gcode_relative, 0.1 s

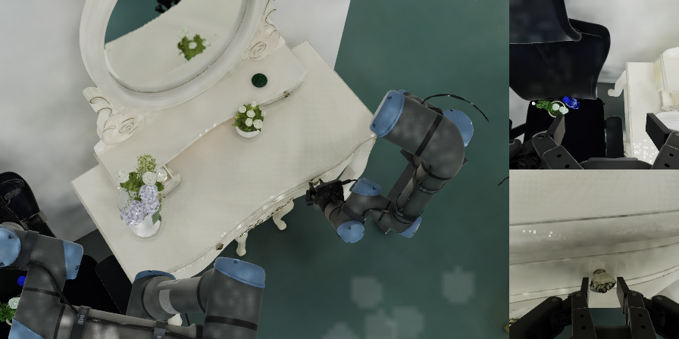R 171 -200 58, 76 -21 -62, -26 -97 1, 33. L 371 630 566, 46 1 -89, 2 -100 0, 88. Camera -274 375 1902, 31 -22 -93, -57 -82 0

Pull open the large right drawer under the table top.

T1 G91 G1 X-14.3 Y0.0 Z-0.4 A0.0 B0.0 C0.0 S32.6
